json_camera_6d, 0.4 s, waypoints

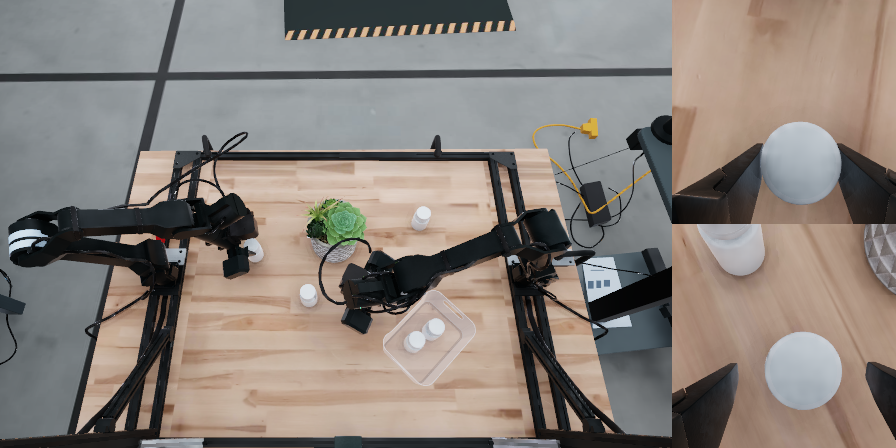R 48 166 1011, -41 19 89, 42 -83 37, 67. L -215 56 1062, 45 29 84, 20 89 -41, 37. Camera 1060, 0 -41 -91
{"right": {"position": [0.048, 0.166, 1.011], "rotation": [-0.808, -0.529, -0.261, 0.422, -0.827, 0.371], "gripper": 0.067}, "left": {"position": [-0.215, 0.056, 1.062], "rotation": [0.870, -0.353, -0.343, 0.198, 0.889, -0.412], "gripper": 0.037}}

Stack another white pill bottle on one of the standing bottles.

{"right": {"position": [0.103, 0.131, 0.977], "rotation": [-0.809, -0.525, -0.263, 0.417, -0.829, 0.373], "gripper": 0.068}, "left": {"position": [-0.188, 0.069, 1.012], "rotation": [0.869, -0.358, -0.341, 0.201, 0.886, -0.417], "gripper": 0.024}}
